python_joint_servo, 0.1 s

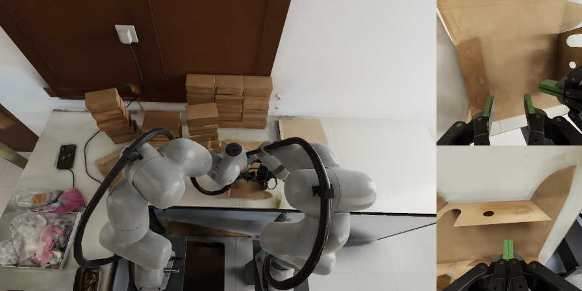R joints -22 3 23 -155 46 144 53, 360 -201 53, -9 43 -90, -100 -2 9, 0. L joints -20 18 -27 -137 -3 162 -37, 352 -133 65, 0 -22 -98, -6 -97 21, 46. Camera -125 8 1235, 51 -1 -86, 2 -100 2
right.servo_j([-0.378, 0.051, 0.407, -2.709, 0.797, 2.522, 0.930])
right.gripper.move(0.000)
left.servo_j([-0.346, 0.308, -0.470, -2.396, -0.044, 2.828, -0.649])
left.gripper.move(0.046)

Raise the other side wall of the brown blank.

right.servo_j([-0.374, 0.161, 0.410, -2.673, 0.839, 2.602, 0.889])
left.servo_j([-0.294, 0.124, -0.536, -2.607, -0.121, 2.873, -0.546])
